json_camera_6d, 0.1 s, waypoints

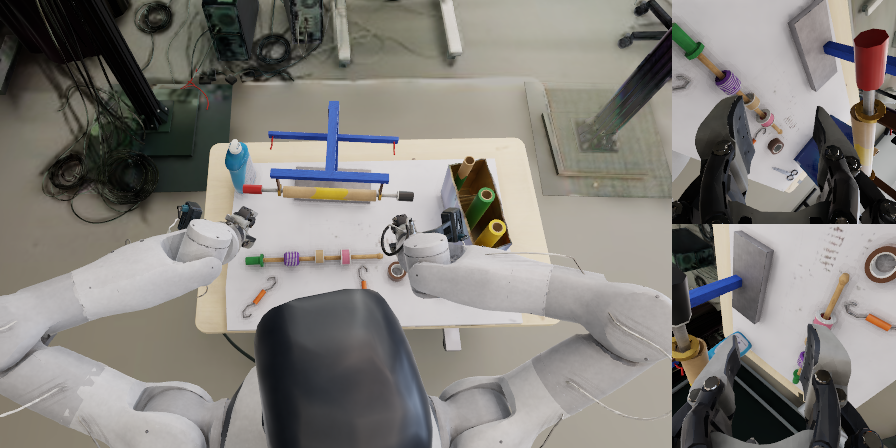R 142 15 1055, -7 -24 97, 21 94 25, 50. L -195 -2 1047, 15 -22 96, 37 -89 -26, 49. Camera 1213, 1 -40 -92
{"right": {"position": [0.142, 0.015, 1.055], "rotation": [0.974, -0.224, 0.019, 0.212, 0.944, 0.252], "gripper": 0.050}, "left": {"position": [-0.195, -0.002, 1.047], "rotation": [-0.916, -0.398, 0.055, 0.371, -0.891, -0.262], "gripper": 0.049}}

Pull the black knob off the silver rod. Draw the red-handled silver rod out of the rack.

{"right": {"position": [0.156, -0.043, 1.013], "rotation": [0.999, 0.043, -0.013, -0.035, 0.930, 0.367], "gripper": 0.050}, "left": {"position": [-0.193, -0.061, 1.014], "rotation": [-0.999, -0.046, 0.016, 0.037, -0.928, -0.372], "gripper": 0.049}}
